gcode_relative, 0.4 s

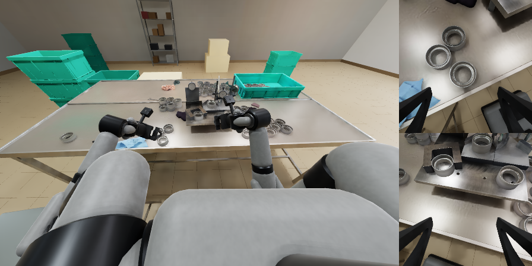R 523 -70 201, 75 22 -63, 29 -96 0, 89. L 501 307 140, 60 -25 -76, -39 -92 0, 89. Base. Camera 65 60 575, 70 -1 -71, -1 -100 0

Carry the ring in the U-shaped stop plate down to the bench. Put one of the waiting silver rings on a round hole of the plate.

M100 (base) 20.1 -1.9 0.0
